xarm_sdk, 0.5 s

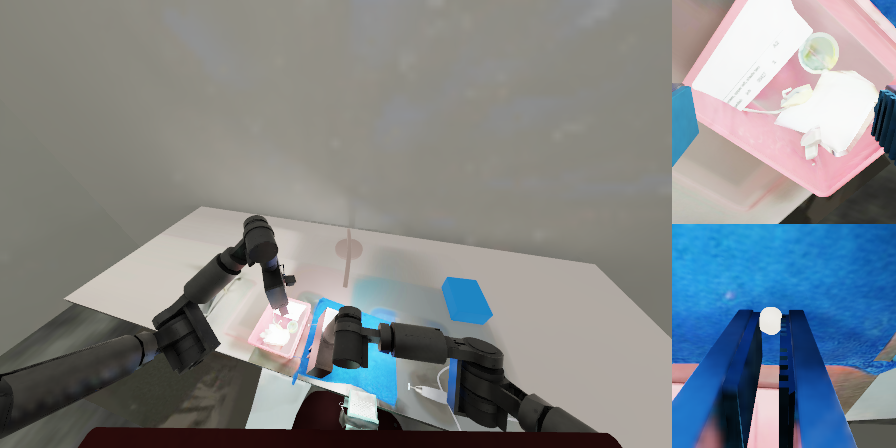R 267 93 18, 5 37 -93, -99 15 1, 8. L 374 189 146, 0 1 -100, -92 -40 0, 74. Base. Camera 56 1 701, 78 2 -62, 1 -100 -2
right.set_servo_cartesian([266.8, 92.8, 17.9, 179.6, 22.0, -98.6])
right.set_gripper_position(93)
left.set_servo_cartesian([373.6, 188.7, 145.8, -179.9, 0.8, -66.6])
left.set_gripper_position(850)
base.move(0.0, 0.0, 0.0)

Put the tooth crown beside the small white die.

right.set_servo_cartesian([266.6, 90.0, 22.4, 179.9, 21.9, -98.3])
right.set_gripper_position(0)
left.set_servo_cartesian([373.6, 189.0, 145.8, -179.9, 0.9, -66.6])
base.move(-0.1, -0.1, 0.0)
